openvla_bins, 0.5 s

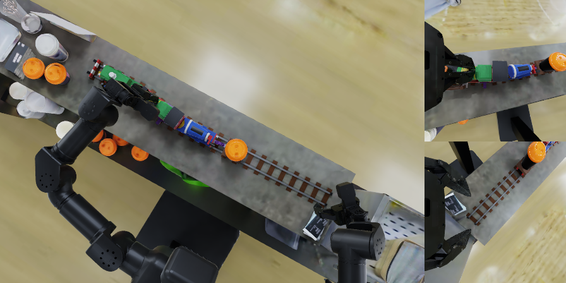R 444 220 1263, -7 -18 98, 96 -28 2, 94. L -227 -154 1305, 30 3 95, -60 79 16, 2. Camera 1438, 0 -8 -100

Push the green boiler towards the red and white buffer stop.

128 128 128 128 128 128 255 124 126 128 128 128 128 5
